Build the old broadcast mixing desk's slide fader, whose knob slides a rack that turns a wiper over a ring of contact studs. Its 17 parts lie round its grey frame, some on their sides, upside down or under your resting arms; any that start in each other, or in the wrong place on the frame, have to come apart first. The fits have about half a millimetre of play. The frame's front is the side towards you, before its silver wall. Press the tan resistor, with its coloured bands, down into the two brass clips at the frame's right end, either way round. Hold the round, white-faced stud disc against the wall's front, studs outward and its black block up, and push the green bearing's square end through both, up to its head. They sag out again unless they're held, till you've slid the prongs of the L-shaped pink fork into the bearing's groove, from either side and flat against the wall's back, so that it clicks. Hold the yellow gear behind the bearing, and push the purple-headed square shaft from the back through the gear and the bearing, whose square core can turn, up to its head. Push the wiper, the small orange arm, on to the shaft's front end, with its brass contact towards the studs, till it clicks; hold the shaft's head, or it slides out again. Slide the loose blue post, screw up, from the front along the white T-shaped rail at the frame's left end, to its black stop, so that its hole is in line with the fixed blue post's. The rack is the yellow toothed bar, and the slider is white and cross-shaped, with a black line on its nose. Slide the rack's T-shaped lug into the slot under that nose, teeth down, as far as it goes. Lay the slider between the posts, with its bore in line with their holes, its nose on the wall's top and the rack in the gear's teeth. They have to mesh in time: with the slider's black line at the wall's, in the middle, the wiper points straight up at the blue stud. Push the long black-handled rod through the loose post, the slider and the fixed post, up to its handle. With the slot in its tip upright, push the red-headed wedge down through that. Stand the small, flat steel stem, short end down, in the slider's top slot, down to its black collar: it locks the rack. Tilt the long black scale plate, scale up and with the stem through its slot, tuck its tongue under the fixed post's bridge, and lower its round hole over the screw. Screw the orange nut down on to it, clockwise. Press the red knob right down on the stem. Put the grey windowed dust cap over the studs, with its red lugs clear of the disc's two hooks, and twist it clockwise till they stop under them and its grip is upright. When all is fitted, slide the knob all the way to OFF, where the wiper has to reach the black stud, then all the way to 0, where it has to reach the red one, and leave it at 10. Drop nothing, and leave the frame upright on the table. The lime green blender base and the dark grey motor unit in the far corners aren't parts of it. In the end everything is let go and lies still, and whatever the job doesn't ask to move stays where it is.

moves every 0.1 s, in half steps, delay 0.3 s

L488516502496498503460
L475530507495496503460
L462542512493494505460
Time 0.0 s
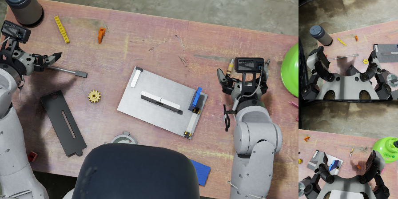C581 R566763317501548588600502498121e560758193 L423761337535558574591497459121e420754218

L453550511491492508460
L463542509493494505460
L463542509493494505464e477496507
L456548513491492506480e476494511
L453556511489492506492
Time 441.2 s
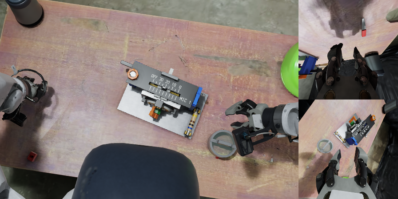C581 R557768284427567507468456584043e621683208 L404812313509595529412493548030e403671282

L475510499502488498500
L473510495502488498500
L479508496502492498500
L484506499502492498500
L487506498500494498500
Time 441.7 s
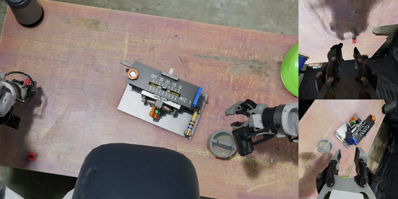C581 R557768284427567507468456584043e621683208 L395815312507595531407495536030e397675280

L492506500500496498500
L490504500502494498500
L489504496502494498500
L489506498500494498500
L494504499
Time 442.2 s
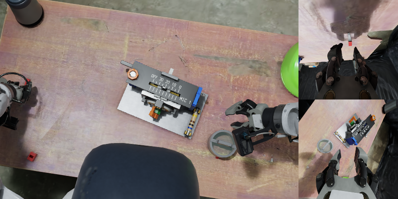C581 R557768284427567507468456584043e621683208 L391816312506594533405496530030e395676279

hold
hold
hold
hold
L501516504
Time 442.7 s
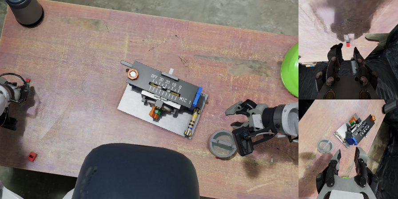C581 R557768284427567507468456584043e621683208 L390817311506594533404497528030e394678278

L502528508
L503520505
L505518505
L504518507
L503518504
L503514504
L503512504
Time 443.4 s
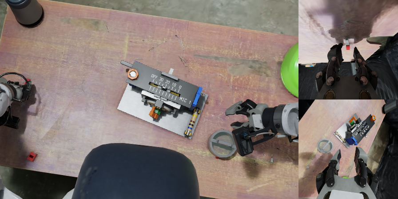C581 R557768284427567507468456584043e621683208 L390822313506594533404497527030e395682279

L503510504
L503512504
L503512505
L503508504
L502504502
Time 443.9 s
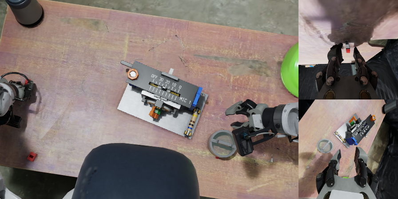C581 R557768284427567507468456584043e621683208 L390825314506594533404497527030e395686279

hold
L500500500500502500470
L500500500500502500470
L500500500500502500483
L500500500500500500490
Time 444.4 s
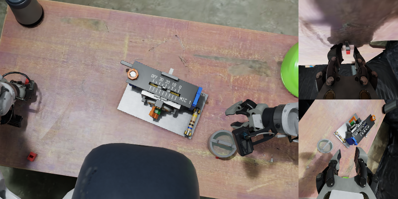C581 R557768284427567507468456584043e621683208 L391826314506594533404497528024e396687280

L500500500500500500490
L500500500500500500490
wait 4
R491500504495508505480 L502478500
R483500505490514512480 L502456500
R477504507487518519489 L522454506498484498490
R474506511486524521500 L544462506493470495490
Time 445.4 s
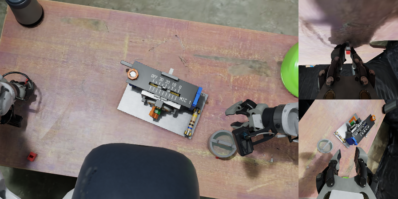C581 R557768284426567508469456585039e621683208 L391826314507594532404497528011e396686279

R473508509484524522500 L564466506490466492490
R473506507484522522500 L565468508491466494490
R473506507483522520500 L569468507493466493490
R473506509484522522500 L569470507492466491490
R471506510484522522500 L567470507490466492490
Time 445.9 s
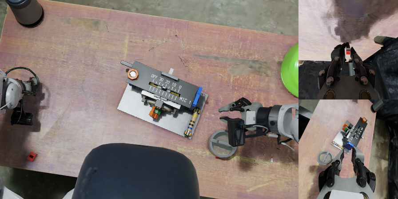C581 R549768287416552517497465594023e621685211 L401816314502596526400501503011e396676279

R471506508482524522500 L565470508491466494490
R471506506482522522500 L567470507492468491490
R471506506484522522500 L568470505492466491490e495494497
R469506508484522522500 L566470505491466494490e495498497
R468506504482522522500 L569472507492466491490
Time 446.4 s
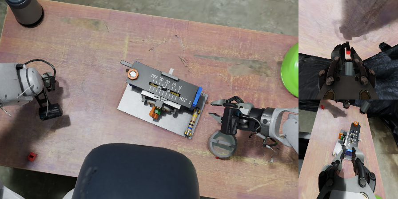C581 R542769290412537530524482595023e620687215 L417809314501598518405506470011e397671279

R468504504484522522500e497520507 L564472506492466491490
R468504504484522523500 L562474502491466494490
R469504506482522524500 L564472504491466494490
R469506506482522522500 L564472504491466494490
R467504507484522523500 L562474506491466494490
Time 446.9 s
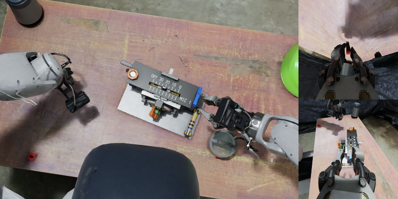C581 R535770292414526543545500589023e620690217 L432803314502599510419507442011e398671280

R466504505484522523500 L562474504491466494490
R466504503484522523500 L562474504491466494490e511508506
R464502505484522523500 L562474502491466494490e511510506
R464504505482520524500 L564474502490466492490
R464504505484520523500 L562474502491466494490
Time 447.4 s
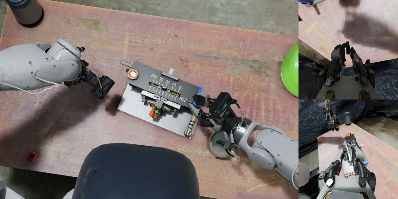C581 R528770295421515560561524575023e618695222 L448796315505600501443504418011e402671282

R466504505484522522500e488536513 L562472506491466494490
R464504503484522523500e486538513 L562472504491466494490
R467502507485522525500 L560472504491466494490
R464504505482522524500 L562472504491466494490
R464502505484522523500 L562472506493466493490e515512505
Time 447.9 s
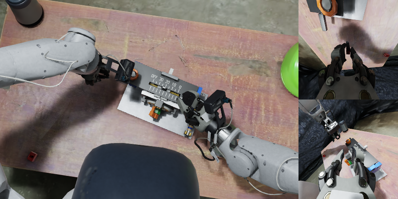C581 R520771298435509575569550553023e614703227 L466788315513599494477497403011e408672284

R462500503484520523500 L562474504491466494490e511514506
R464502505484522523500 L563474500488466492490
R465500507485522525500 L562474502491466494490
R462504505482522524500 L562474502491466494490
R465502507484522523500 L561474500491466494490
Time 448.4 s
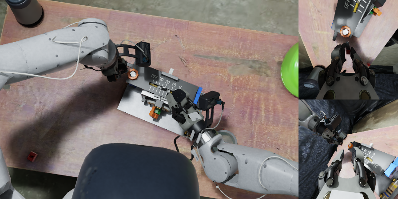C581 R512771301452509587565570529023e609712232 L482781316521597490510488401011e413673286

R463500509486518523500e467548507 L559474501491468494490
R468502512489516518500e470542504 L553476500491472494490e511518504
R480502512492512512500 L537484501495480495490e505518503
R484504511497504505500 L532486498495484495490
R491502516 L527488501495484497490
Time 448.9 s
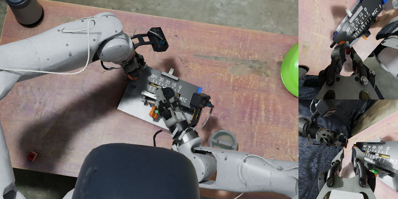C581 R505772304466512593554584509023e602721235 L495775317529595490537479409011e418674287

R495502515 L527488501496488499490
R494502511 L520492498496490499490
R496500509 L516492499498492498490
R497500507 L510496500
R499500504 L512496500500496498490
